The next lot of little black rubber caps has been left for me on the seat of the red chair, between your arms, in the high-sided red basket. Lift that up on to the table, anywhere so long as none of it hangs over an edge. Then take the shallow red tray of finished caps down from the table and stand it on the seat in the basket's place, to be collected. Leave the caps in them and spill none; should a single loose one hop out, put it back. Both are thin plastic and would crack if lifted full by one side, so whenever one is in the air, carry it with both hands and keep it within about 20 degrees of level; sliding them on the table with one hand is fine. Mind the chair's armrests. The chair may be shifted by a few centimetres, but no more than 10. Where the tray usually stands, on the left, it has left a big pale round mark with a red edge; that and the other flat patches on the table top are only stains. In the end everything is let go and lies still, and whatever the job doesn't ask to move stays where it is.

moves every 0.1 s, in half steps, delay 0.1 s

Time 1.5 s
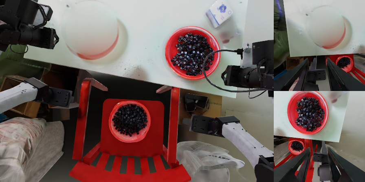C584 R586658278496597523600505493047 L428661310512595530598494482047

R460532472493508503500 L533534466497486493500
R448540468491506505500 L541546455493488495500
R464526481497508504500 L526530471495486495500
R464528481497508506500 L526530471495486495500
R455532477495508507500 L533536466495488493500
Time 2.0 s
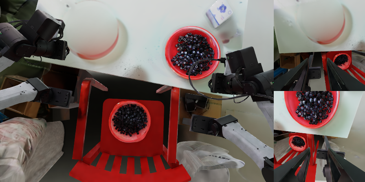C584 R577666272494599514600506494047 L435669302512596525598492484047

R444542470491506507500 L541548453491490495500
R459528478493508507500 L527534467493488495500
R459532478491508507500 L529534468493486495500
R451538475489506509500 L534542462493486495500
R442550468485504508500 L539552451488488496500
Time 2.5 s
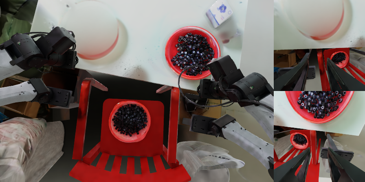C584 R568674267491599509599509495047 L442677295514597520598489485047

R459536476489506507500 L527538465490488497500
R459536474491508505500 L527538463490488497500
R451540473493506505500 L534542456489488494500
R444550466491506505500 L538554445484490496500
R461536474492508503500 L526538459486488496500
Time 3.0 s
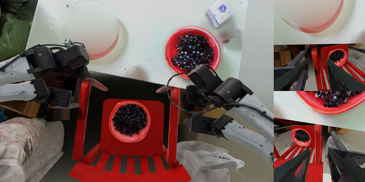C584 R558683262488599502599512497047 L449686286515598515598487487047

R463536473494510501500 L524538457486488496500
R456542471498510502500 L531544450486490496500
R448552464498508500500 L535556438484492498500
R467538475498510498500 L521540454486490500500
R469538477498512498500 L521538454486490498500
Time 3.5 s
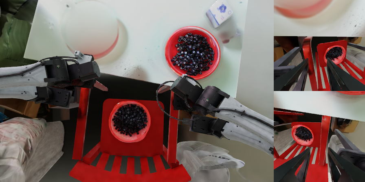C584 R548692255486599499599514498047 L455696277516598508598485489047

R463544477502512498500 L527544449486490496500
R456556470500510498500 L531556438484492498500
R475540478501510496500 L517542454486492502500
R476540481503510496500 L514540456488490502500
R465546477505510497500 L523546449488492498500
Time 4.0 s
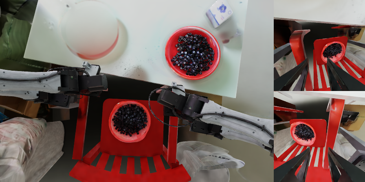C584 R540701249486599498599514496047 L461704269518598502598482492047

R460558470505508497500 L525558439488492500500
R478542481503510494500 L510544455490492503500
R480544483505510497500 L508544457492492503500
R470550482506510499500 L515550452494492501500
R466564471505508497500 L516562442495494503500
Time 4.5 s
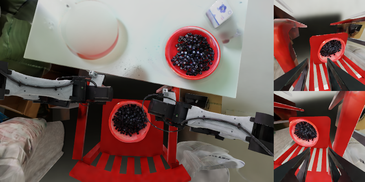C584 R531712242485599498599515496047 L467715258521598498598479493047

R482546481503508494500 L506546460497492506500
R484546484505508497500 L503546464497490504500
R474552482506508499500 L512552459498492500500
R473570474505506497500 L509566451500494502500
R486550484505508497500 L499550467501492504500
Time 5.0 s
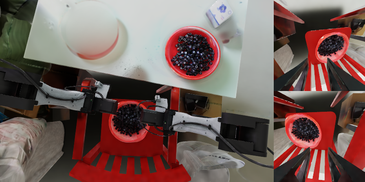C584 R526723237487599498599513496047 L470725249520598496598480493047

R485548490504508499500 L501548468502490502500
R479554491506506503500 L509552463502492498500
R486568488506504499500 L506560458502492500500
R491548493507504497500 L508540471502492500500
R494538499506506499500 L516528474500492498500
